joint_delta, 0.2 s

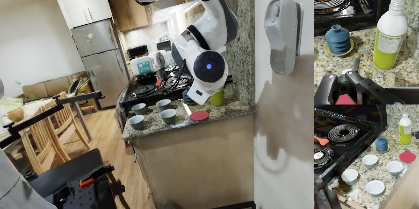R joints -35 42 40 -110 101 156 26, 708 115 144, 63 64 -45, 72 -69 2, 88. Camera 229 -386 393, 36 85 -38, 85 -47 -23

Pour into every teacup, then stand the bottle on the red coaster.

R508522498535498499519499
